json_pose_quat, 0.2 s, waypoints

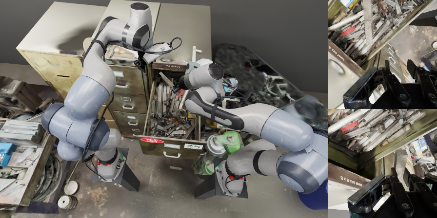R 333 14 1494, 36 45 -81, -78 63 0, 19. L 383 172 1574, 4 0 -100, -74 67 -3, 42. Camera -289 12 2278, 51 5 -86, 10 -99 0
{"right": {"position": [0.333, 0.014, 1.494], "rotation": [0.275, -0.412, 0.859, 0.131], "gripper": 0.019}, "left": {"position": [0.383, 0.172, 1.574], "rotation": [0.016, -0.405, 0.914, -0.008], "gripper": 0.042}}

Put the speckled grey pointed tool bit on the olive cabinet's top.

{"right": {"position": [0.392, 0.025, 1.519], "rotation": [0.269, -0.413, 0.861, 0.127], "gripper": 0.000}, "left": {"position": [0.354, 0.249, 1.564], "rotation": [0.048, -0.331, 0.942, 0.011]}}
